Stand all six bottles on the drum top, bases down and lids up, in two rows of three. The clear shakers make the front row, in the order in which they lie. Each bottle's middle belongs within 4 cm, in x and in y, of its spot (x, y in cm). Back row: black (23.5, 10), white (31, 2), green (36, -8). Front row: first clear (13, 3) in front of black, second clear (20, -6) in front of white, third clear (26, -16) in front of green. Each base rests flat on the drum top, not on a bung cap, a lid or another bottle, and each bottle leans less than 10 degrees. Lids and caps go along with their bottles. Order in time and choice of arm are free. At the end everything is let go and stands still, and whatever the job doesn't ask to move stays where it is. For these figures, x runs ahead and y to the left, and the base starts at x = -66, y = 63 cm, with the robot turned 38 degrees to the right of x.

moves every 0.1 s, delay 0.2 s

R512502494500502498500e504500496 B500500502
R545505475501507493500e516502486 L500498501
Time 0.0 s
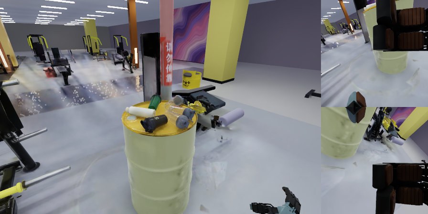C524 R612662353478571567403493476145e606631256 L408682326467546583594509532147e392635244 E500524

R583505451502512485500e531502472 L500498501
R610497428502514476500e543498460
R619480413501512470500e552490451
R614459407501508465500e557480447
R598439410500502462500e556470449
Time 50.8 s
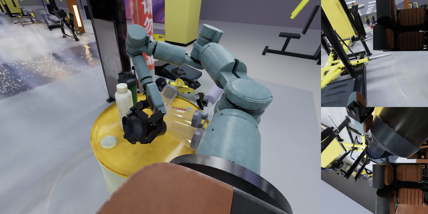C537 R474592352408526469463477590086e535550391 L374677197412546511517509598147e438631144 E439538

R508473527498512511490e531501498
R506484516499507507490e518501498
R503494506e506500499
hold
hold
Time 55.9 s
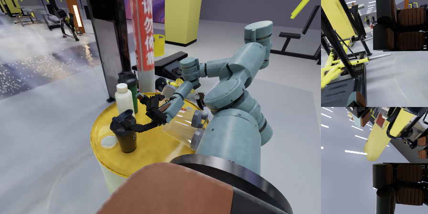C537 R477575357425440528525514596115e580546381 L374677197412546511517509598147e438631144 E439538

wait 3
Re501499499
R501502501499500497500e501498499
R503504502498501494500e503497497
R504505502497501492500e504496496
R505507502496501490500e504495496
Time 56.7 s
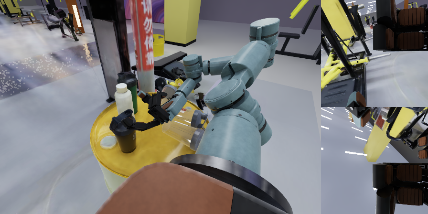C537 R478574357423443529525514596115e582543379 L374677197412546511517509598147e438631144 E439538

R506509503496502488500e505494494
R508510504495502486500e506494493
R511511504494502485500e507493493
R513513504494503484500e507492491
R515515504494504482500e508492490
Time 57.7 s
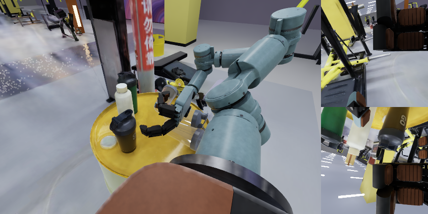C537 R491588360411507545546514588115e590536370 L374677197412546511517509598147e438631144 E439538

R528514501493507479500e508493487
R529512500494508479500e508493486
R530510500494508480500e507493487
R530509499494508480500e506494488
R529508498494508481500e506495488
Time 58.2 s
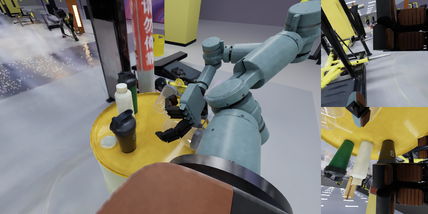C537 R507596360431549552562503579116e594532363 L374677197412546511517509598147e438631144 E439538

R528506497494507483500e505495489
R527504496495507484500e505496489
R525503497496507486500e505496489
R521502497496506488500e504497491
R518501497497506489500e503497492
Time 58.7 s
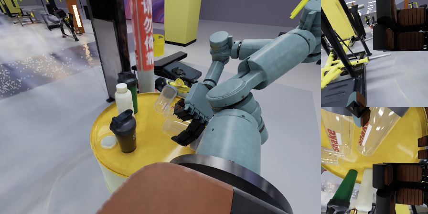C537 R523600359461575553571488569116e597529357 L374677197412546511517509598147e438631144 E439538

R514500497498504492500e503497493
R510500498498503495500e502499496
R506500499499502497500e501499498
Re500499499
hold
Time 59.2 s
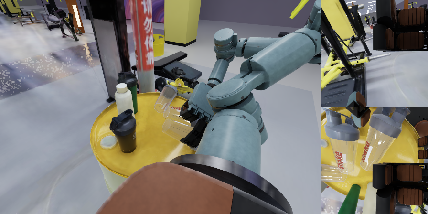C537 R531601357479583551574480564116e599528354 L374677197412546511517509598147e438631144 E439538

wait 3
R500505502e499501503
R500518505500501501500e498504508
R503532505e496508512
R507539503e495509515
R509536501499499499500e495508514
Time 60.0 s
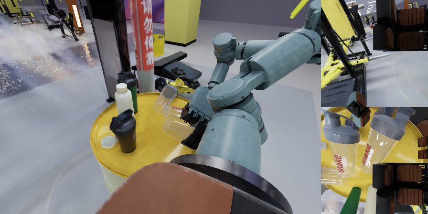C537 R533606358479583552574479564116e599529355 L374677197412546511517509598147e438631144 E439538

R508524499e496506509
R503509499e499502503
hold
hold
hold
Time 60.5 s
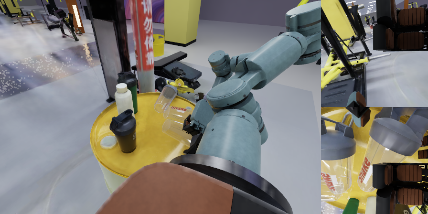C537 R536619359479583551574479564116e597532359 L374677197412546511517509598147e438631144 E439538

hold
R500500500500500499460
R500499500500500500460
R500499500500500500460
R501500500500500499460
R500500500500500500460
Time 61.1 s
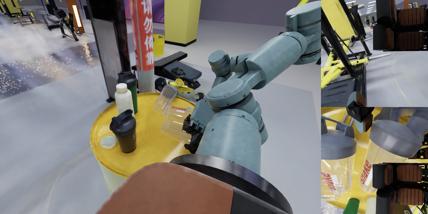C537 R536619359479583551574479564087e597532359 L374677197412546511517509598147e438631144 E439538

R500499500500500500460
hold
hold
R495495500499501501490e499498500
R482481501497502504490e496494501
R470466500495503507490e493489502
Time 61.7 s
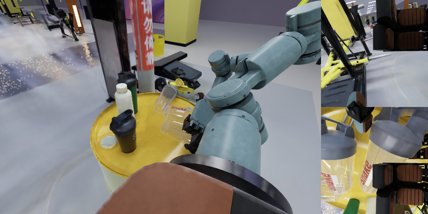C537 R535619359480584551574479564087e596532360 L374677197412546511517509598147e438631144 E439538

R466459498494503508490e492487502
R471462496495501508490e492488502
R481475496497500505490e494491501
R493491499e497496501
hold
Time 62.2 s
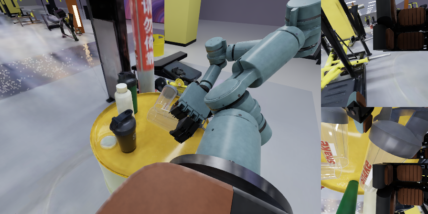C537 R520601358471585544578495562087e593527361 L374677197412546511517509598147e438631144 E439538

hold
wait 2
R499499498497502500490e501501499
R493496494490510499490e503502498
R486492490481519498490e505504497
R481488489473525497490e506507496
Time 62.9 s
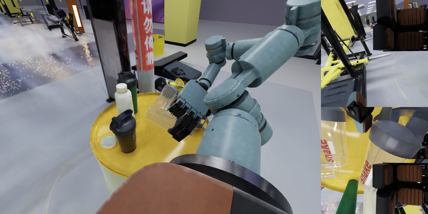C537 R519599357473587541581498559087e593527361 L374677197412546511517509598147e438631144 E439538

R477484491465529495490e507508496
R476480496460531494490e507509496
R478479502457530495490e508509495
R481481509456528496490e507509496
R484484515458525496490e506507497
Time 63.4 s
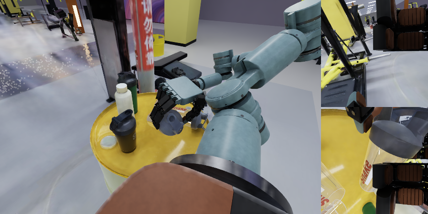C537 R507591353492599487599509505086e596530359 L374677197412546511517509598147e438631144 E439538

R489488517464521497490e505506497
R493492515472515498490e504504497
R497496509484509499490e502502499
R499499503495503500490e501500499
hold
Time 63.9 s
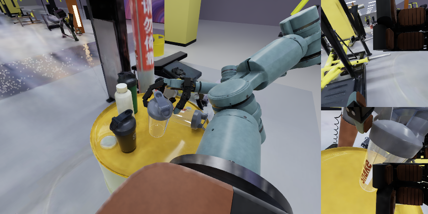C537 R500584360482571432593491465086e599534357 L374677197412546511517509598147e438631144 E439538

hold
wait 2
R501509497494502498490e495498506
R503526493483505493490e486495517
R505530492482506492490e484495519
R503515495492503496490e492498509
